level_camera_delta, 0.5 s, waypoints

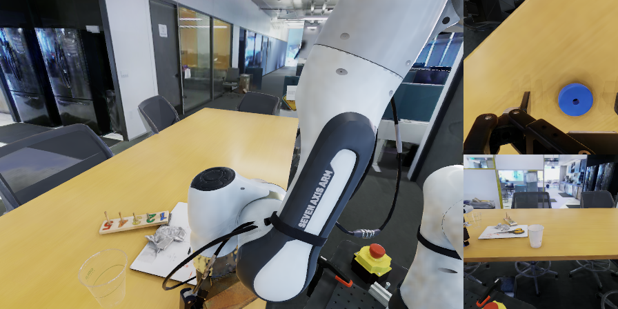R -16 526 310, 2 100 1, -85 2 -53, 87. Camera 547, 1 42 91, 100 -3 0

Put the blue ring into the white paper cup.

R495505501500500502501
